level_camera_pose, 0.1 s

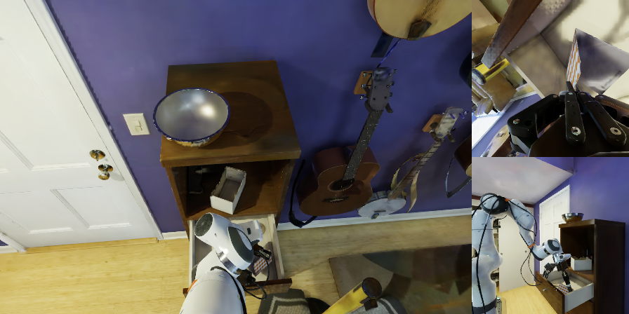R 108 1028 362, 57 82 6, -70 46 55, 1. Camera 1204, 0 79 61, 100 0 0
R527757340557582506430546555001

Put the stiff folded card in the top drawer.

R525761339558581509429545554000
